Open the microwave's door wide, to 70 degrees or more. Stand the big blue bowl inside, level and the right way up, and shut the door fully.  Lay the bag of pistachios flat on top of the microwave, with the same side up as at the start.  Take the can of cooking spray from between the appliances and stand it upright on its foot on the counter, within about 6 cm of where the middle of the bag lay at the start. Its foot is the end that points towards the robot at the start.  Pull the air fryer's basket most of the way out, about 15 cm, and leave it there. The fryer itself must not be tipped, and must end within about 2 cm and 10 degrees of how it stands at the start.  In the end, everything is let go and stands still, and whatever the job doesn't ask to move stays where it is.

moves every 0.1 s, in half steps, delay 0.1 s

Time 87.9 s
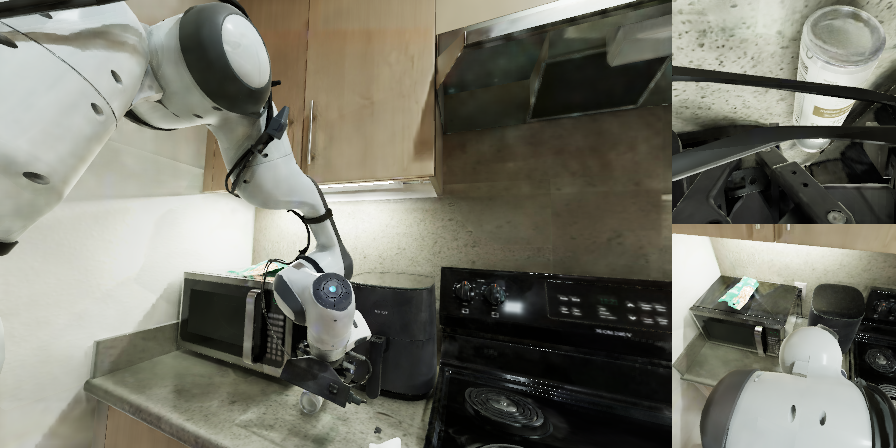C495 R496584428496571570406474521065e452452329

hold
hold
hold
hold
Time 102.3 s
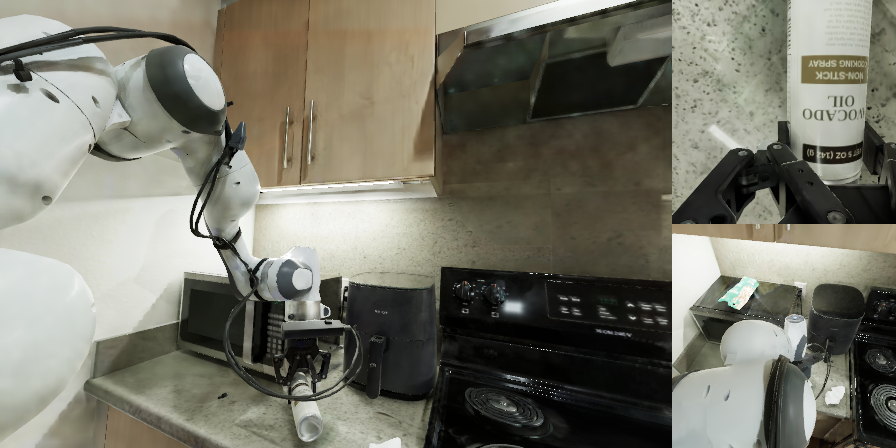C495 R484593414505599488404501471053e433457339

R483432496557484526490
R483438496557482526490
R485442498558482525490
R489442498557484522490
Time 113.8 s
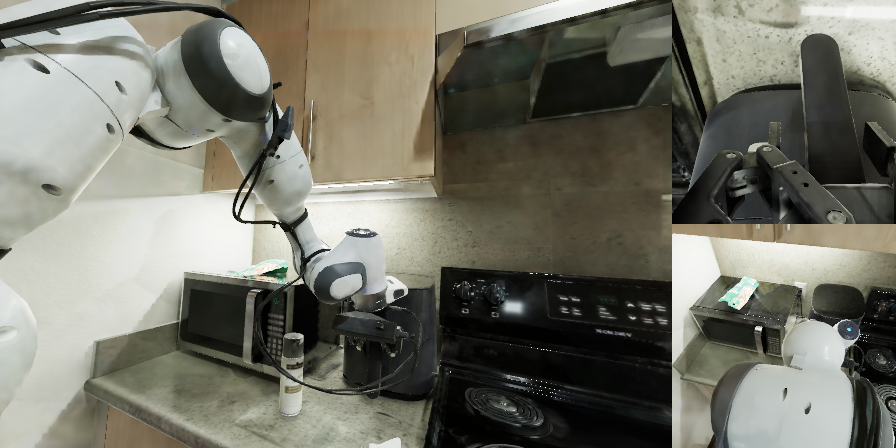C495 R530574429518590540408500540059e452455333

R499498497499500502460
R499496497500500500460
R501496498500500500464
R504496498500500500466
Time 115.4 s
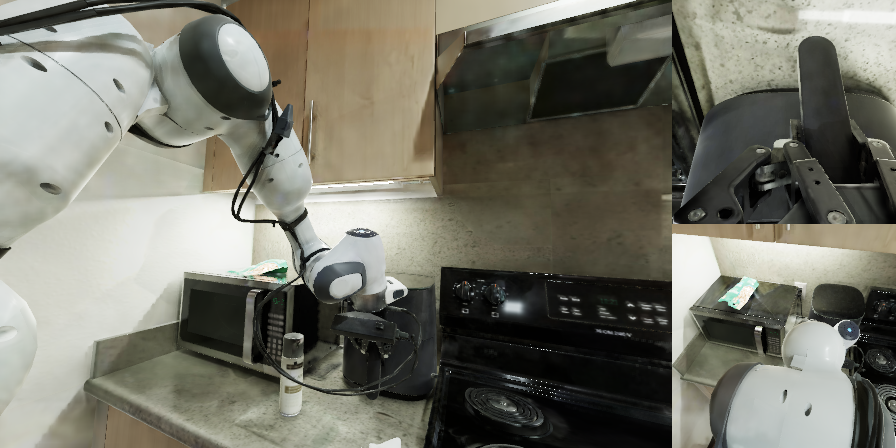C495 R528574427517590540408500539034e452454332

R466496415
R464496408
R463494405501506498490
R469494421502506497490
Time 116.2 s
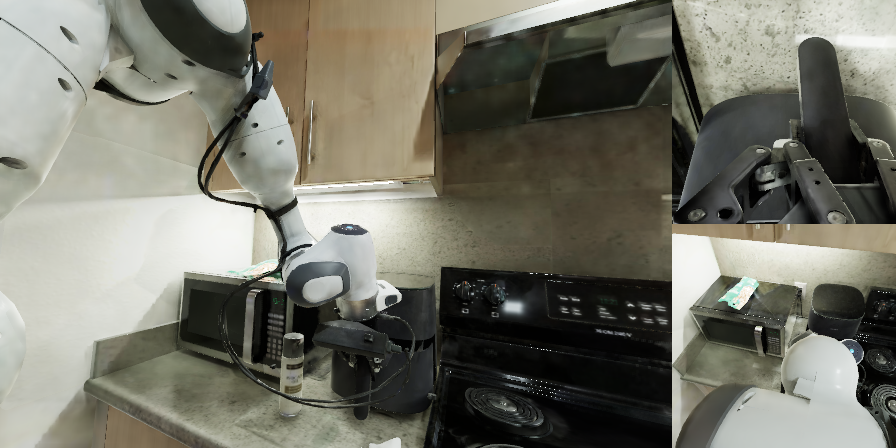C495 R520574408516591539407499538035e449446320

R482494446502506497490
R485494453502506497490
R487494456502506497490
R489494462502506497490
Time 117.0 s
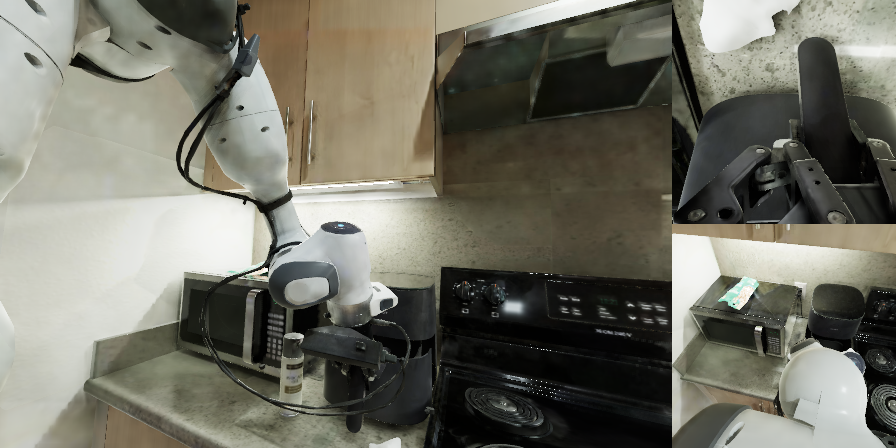C495 R515574399515591539407499538035e447443313

R496492473502506497490
R497492479502506497490
R499492483502506497490
R500492486502506497490
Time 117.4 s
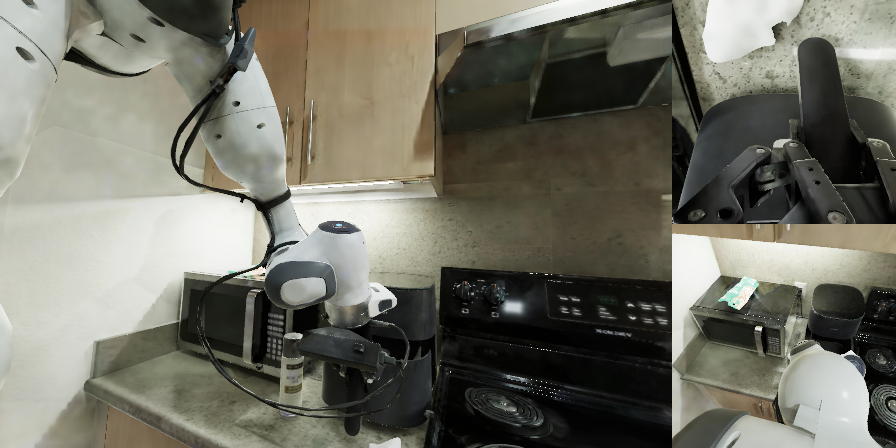C495 R515574397515591539407499538035e447442312

R501492487502506497490
R501492487502506497490
R500492488502506497490
R503492492502506497490
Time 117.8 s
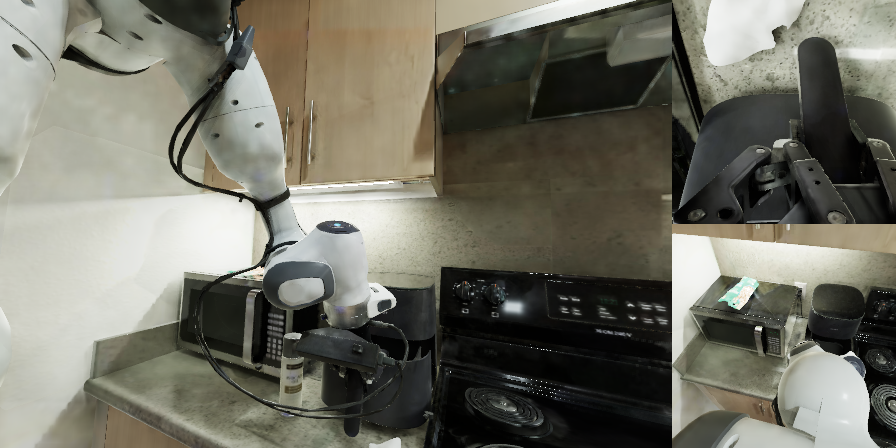C495 R514574396516591539408499539035e446442312

R505492496
R504492500
R507492504
R507492504
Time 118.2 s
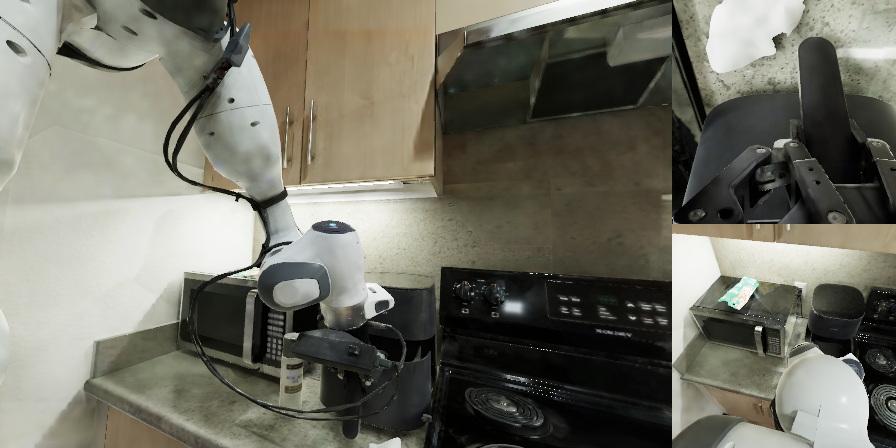C495 R514574394517590539408500540034e446442311

R507492504
R507492504
R507492504
R507494504
R507494504
R507494504501500498537
R507494504501500498537
R507494504501500498536
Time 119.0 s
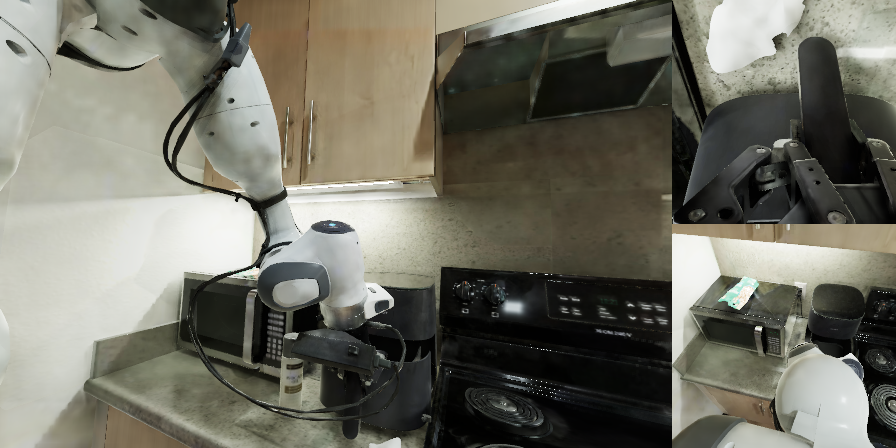C495 R514573394518590540409500541038e446441310

R495506504499496502528
R485524502495494504519
R477534502492492505511
R477536502492492505500
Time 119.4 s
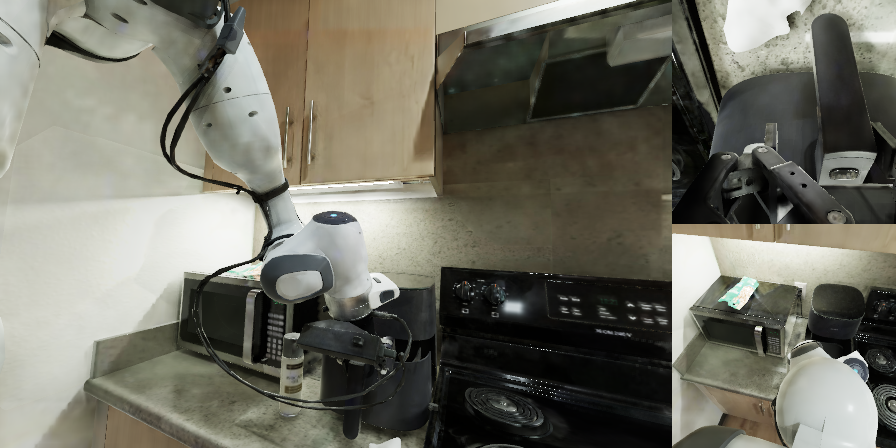C495 R517569395521588542410501543069e445441308

R479532503493492503500
R486524503496494502500
R493512503
R500502504
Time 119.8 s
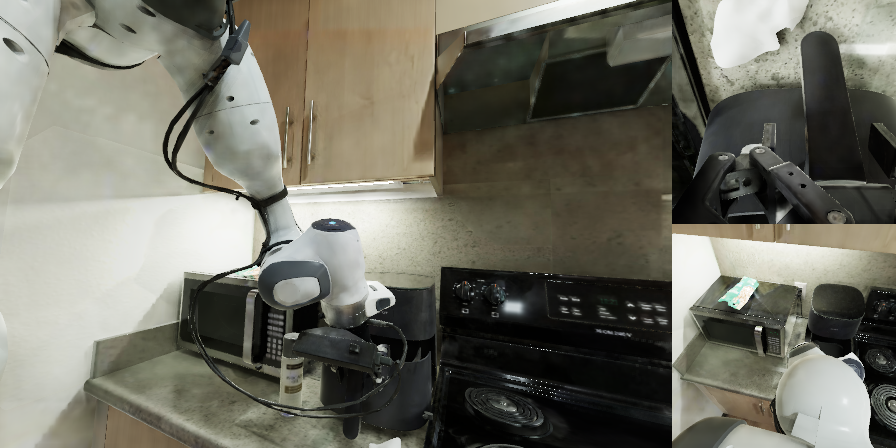C495 R515573394518590540409500541071e446441310

R502496504
R504494505
R502494504
R498474496499502502500
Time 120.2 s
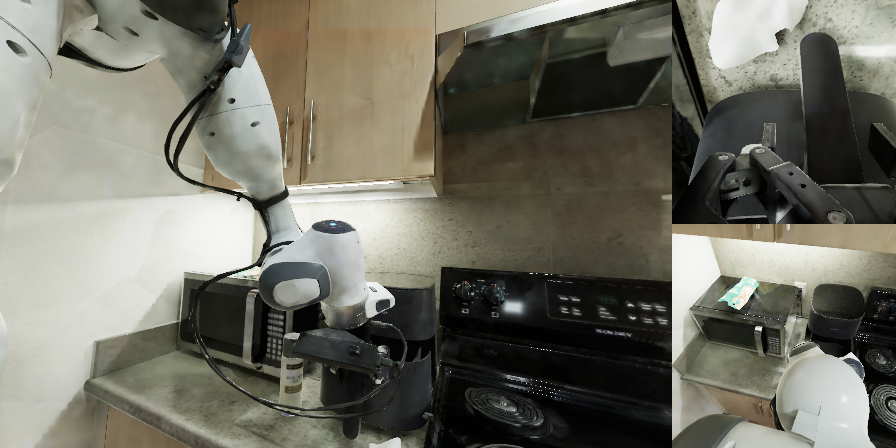C495 R515573395518590540408500540071e446442311

R496452488493500503500
R491416477490502505500
R481386467489504507500
R471368453487504509500
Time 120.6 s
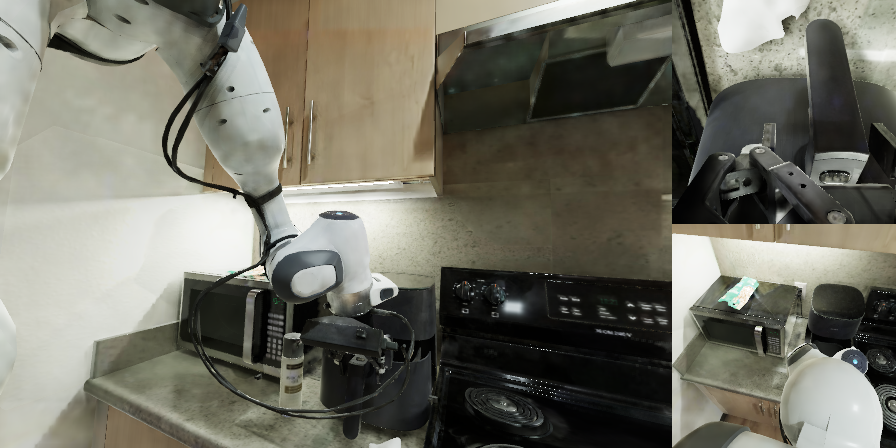C495 R516568396517592536408502538071e445440306

R465360447487506509500
R469374447489506507505
R479392451490506505505
R488432464492506502500
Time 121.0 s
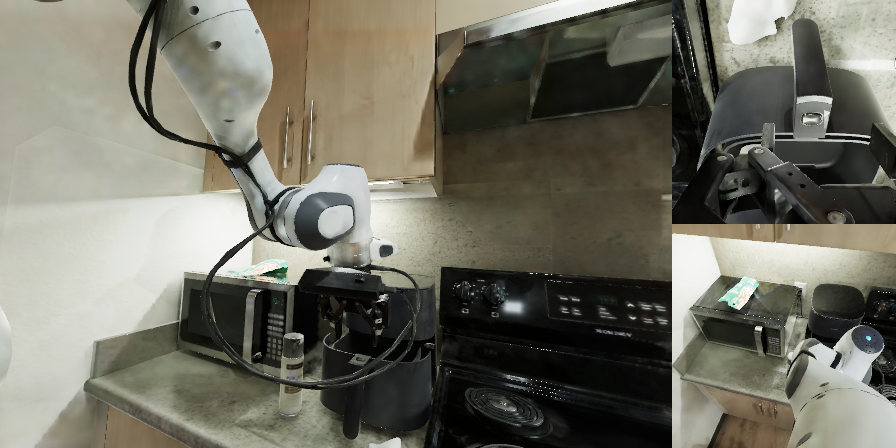C495 R513549392512594531408499538074e440436291

R494466472494506498500
R497492482495506497500
R499502483495504497500
R501504484495504497500
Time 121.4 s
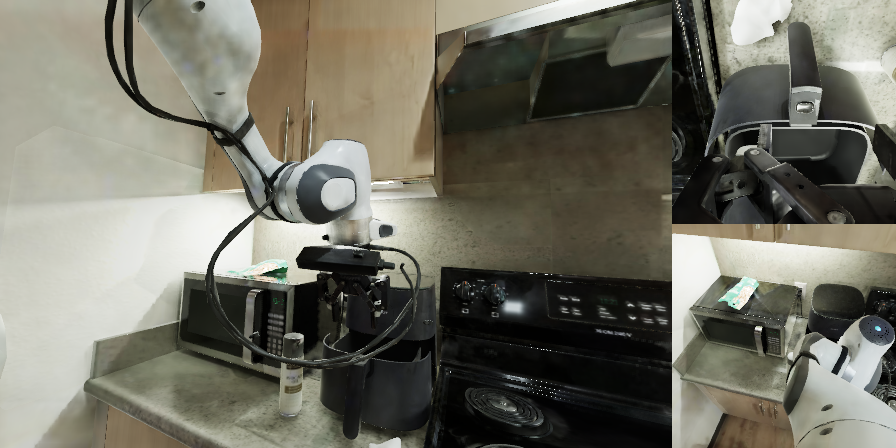C495 R511542390511595530408498538076e437436284

R501504484495504497500
R500504486497504498500
R498502492
R497498493
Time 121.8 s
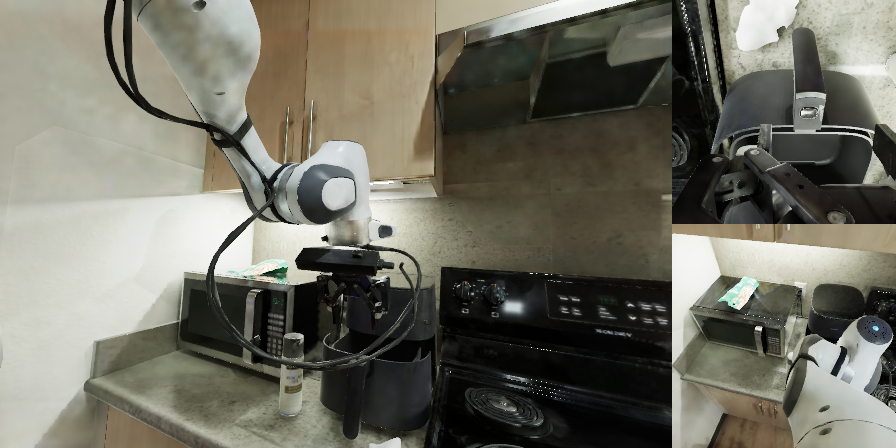C495 R512543388512595528408500540076e437436284

R498496496
R497496498
R498496499
hold
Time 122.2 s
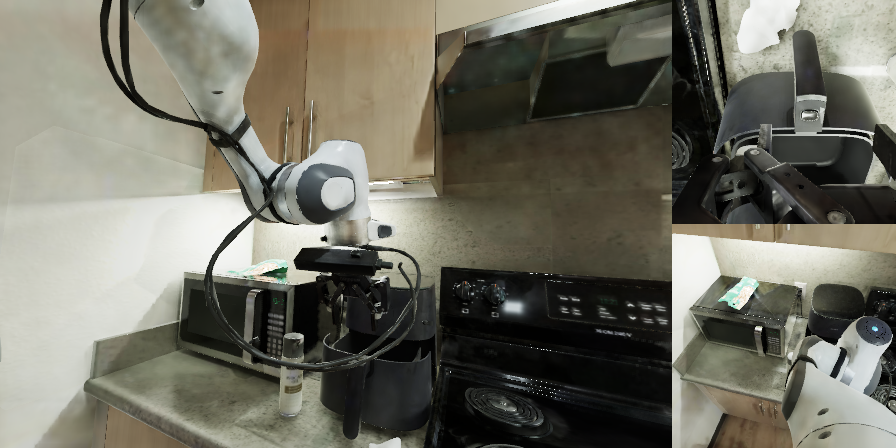C495 R512543388512595528408500540076e436436284

hold
hold
hold
hold
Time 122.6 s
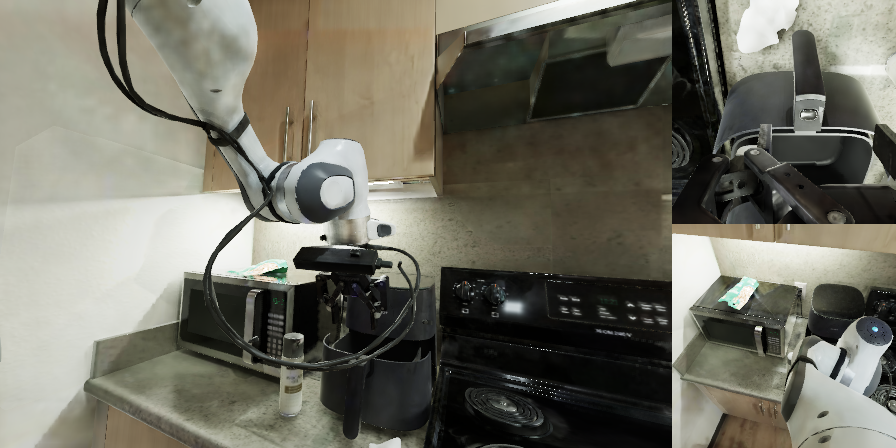C495 R511542388512595528408500540076e436436283

hold
hold
hold
hold
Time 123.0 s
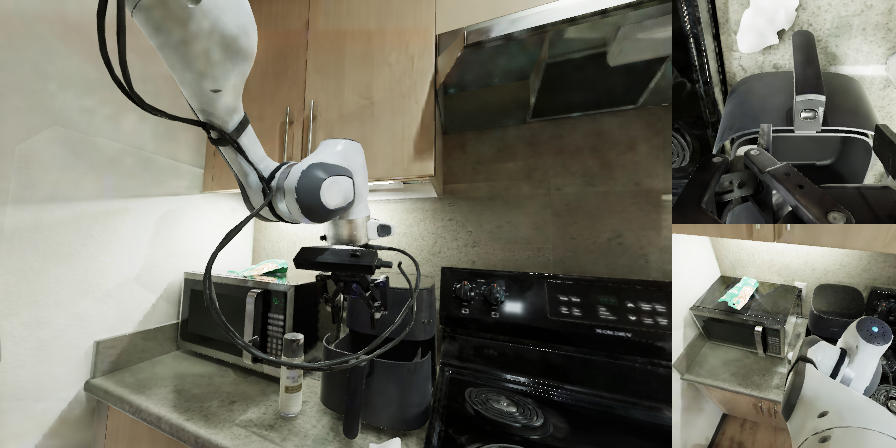C495 R511542388512595528408500540076e436436283

hold
hold
hold
hold
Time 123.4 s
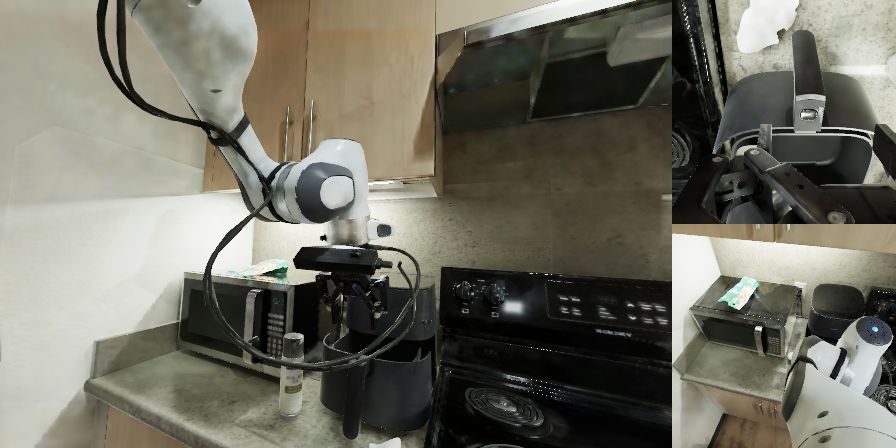C495 R511542388512595528408500540076e436436283

hold
hold
hold
hold
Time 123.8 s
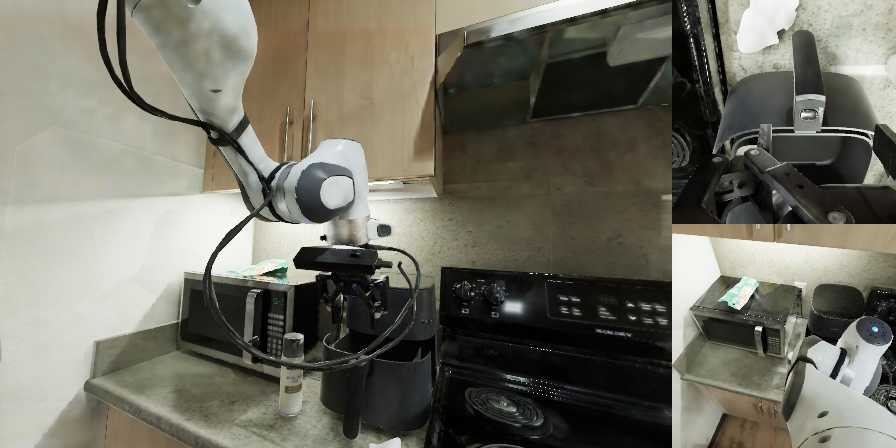C495 R511542388512595528408500540076e436436283

done
